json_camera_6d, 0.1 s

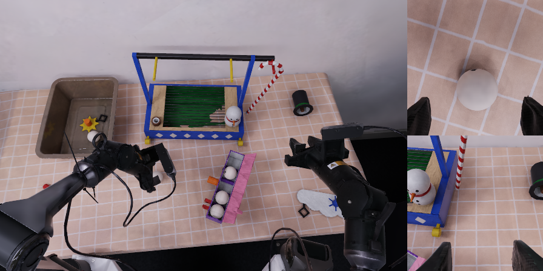R 245 16 654, -14 -42 90, 99 -11 10, 39. L -155 113 806, 21 33 92, 42 82 -38, 64. Camera 856, 2 -43 -90
{"right": {"position": [0.245, 0.016, 0.654], "rotation": [-0.059, -0.902, -0.427, 0.988, -0.113, 0.101], "gripper": 0.039}, "left": {"position": [-0.155, 0.113, 0.806], "rotation": [0.883, -0.468, -0.034, 0.421, 0.822, -0.384], "gripper": 0.064}}

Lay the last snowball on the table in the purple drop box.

{"right": {"position": [0.245, 0.016, 0.654], "rotation": [-0.060, -0.902, -0.427, 0.989, -0.113, 0.100], "gripper": 0.040}, "left": {"position": [-0.163, 0.116, 0.807], "rotation": [0.877, -0.480, -0.013, 0.441, 0.815, -0.375], "gripper": 0.064}}
